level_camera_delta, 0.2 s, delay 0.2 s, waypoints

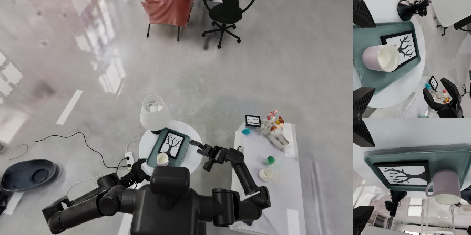R 125 1318 535, -68 56 48, -53 -82 22, 108. L -139 1295 391, 55 57 61, 74 1 -67, 108. Camera 1442, 1 86 50, 100 -1 0

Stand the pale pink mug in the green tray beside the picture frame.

done
